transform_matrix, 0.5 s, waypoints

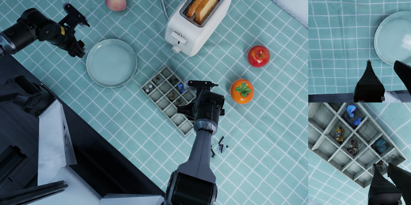R 313 -153 48, -2 -1 -100, 62 -79 -1, 24. L 214 289 122, 23 -1 -97, -4 -100 0, 49. Camera 113 -146 1030, 14 13 -98, 66 -75 -1
right matrix: 0.786 0.618 -0.017 0.313 0.618 -0.786 -0.007 -0.153 -0.018 -0.005 -1.000 0.048; gripper: 0.024
left matrix: 0.973 -0.040 0.228 0.214 -0.039 -0.999 -0.009 0.289 0.228 -0.001 -0.974 0.122; gripper: 0.049

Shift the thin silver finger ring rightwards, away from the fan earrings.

right matrix: 0.435 0.900 -0.018 0.288 0.900 -0.435 -0.016 -0.245 -0.022 -0.009 -1.000 0.055; gripper: 0.028
left matrix: 0.973 -0.040 0.228 0.214 -0.039 -0.999 -0.008 0.289 0.228 -0.001 -0.974 0.122; gripper: 0.050
